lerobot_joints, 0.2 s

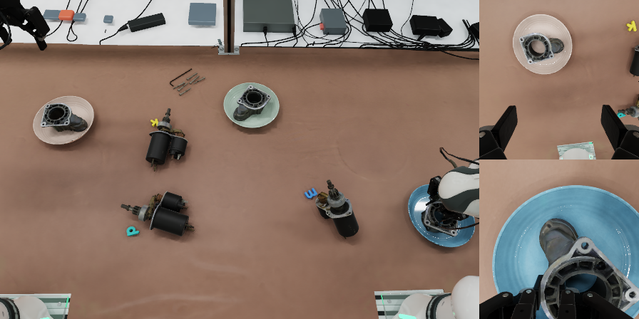R joints -14 -5 -2 -170 2 166 51, 308 -616 42, 1 0 -100, -94 -35 -1, 22. L joints -2 19 0 -80 2 90 8, 619 499 358, -14 3 -99, -19 -98 -1, 88. Camera -2 -4 951, 46 -3 -89, -1 -100 3
{"right_j1.pos": -14.2, "right_j2.pos": -4.6, "right_j3.pos": -2.1, "right_j4.pos": -170.3, "right_j5.pos": 2.2, "right_j6.pos": 166.3, "right_j7.pos": 50.8, "right_grip.pos": 25, "left_j1.pos": -2.1, "left_j2.pos": 19.5, "left_j3.pos": -0.3, "left_j4.pos": -80.1, "left_j5.pos": 1.6, "left_j6.pos": 90.2, "left_j7.pos": 7.6, "left_grip.pos": 100}

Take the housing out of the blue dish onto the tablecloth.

{"right_j1.pos": -14.6, "right_j2.pos": -11.7, "right_j3.pos": -2.0, "right_j4.pos": -170.5, "right_j5.pos": 0.4, "right_j6.pos": 159.2, "right_j7.pos": 52.3, "right_grip.pos": 0, "left_j1.pos": -2.1, "left_j2.pos": 19.5, "left_j3.pos": -0.3, "left_j4.pos": -80.1, "left_j5.pos": 1.6, "left_j6.pos": 90.2, "left_j7.pos": 7.6, "left_grip.pos": 100}
